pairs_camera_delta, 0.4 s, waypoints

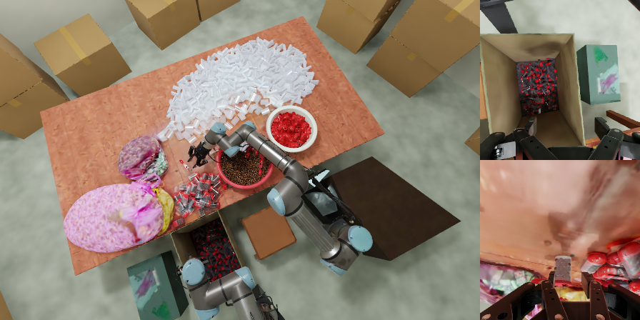R -289 21 1338, -59 63 51, 65 74 -16, 45. L -217 488 1035, -19 35 92, -92 25 -29, 88. Camera 1349, 0 -29 -96

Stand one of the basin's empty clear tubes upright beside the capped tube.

R: position x=+58 y=-16 z=-39 rotation rx=+20.7 ry=+9.5 rz=-5.9 grip=+1 | L: position x=+1 y=+0 z=-1 rotation rx=-0.1 ry=+0.1 rz=+0.0 grip=+1
